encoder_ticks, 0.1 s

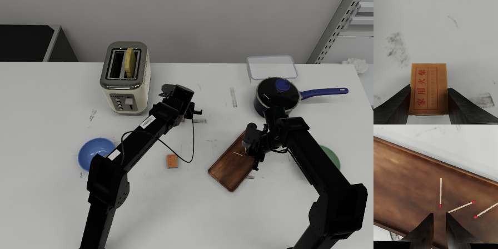R joints 9 108 84 -58 -19 -57, 365 -202 49, 13 34 -93, 93 -38 -1, 12. L joints -31 127 114 -33 -16 -13, 533 46 91, 68 -11 -73, -17 -99 -1, 37. Camera -14 23 902, 50 0 -87, 0 -100 1
2149,3272,3002,1383,1835,1396,12,1695,3493,3340,1678,1863,1898,37

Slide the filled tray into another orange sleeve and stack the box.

2149,3272,3002,1383,1835,1396,11,1696,3494,3333,1689,1867,1905,35
